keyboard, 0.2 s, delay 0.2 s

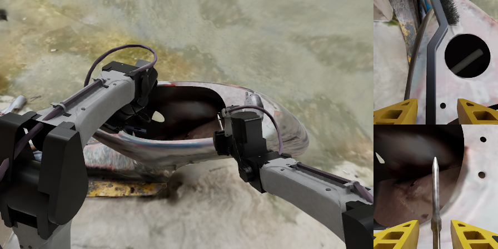R 138 578 282, -12 73 67, 98 0 18, 27. L -213 547 311, -60 79 12, 21 1 98, 35. Camera 1168, 3 88 48, 100 -4 0

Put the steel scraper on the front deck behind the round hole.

R> f2 x1 L> f2 x1
